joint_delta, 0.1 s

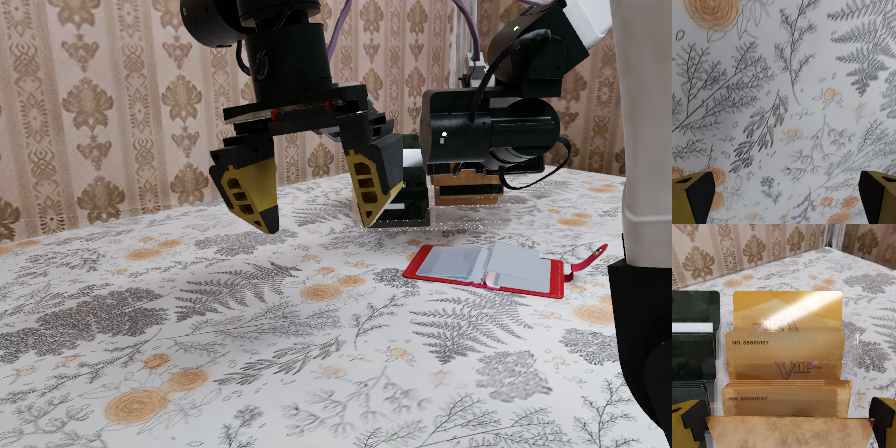R joints 50 131 93 -53 72 90, 390 -85 97, 72 -62 -31, -64 -76 2, 85. L joints -5 105 84 -78 4 61, 298 268 111, -17 -6 -98, -89 -42 18, 79. Camera -8 536 228, 69 -65 -30, -69 -73 0

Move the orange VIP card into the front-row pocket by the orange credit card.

R500511495514497500497 L500500500500500500501
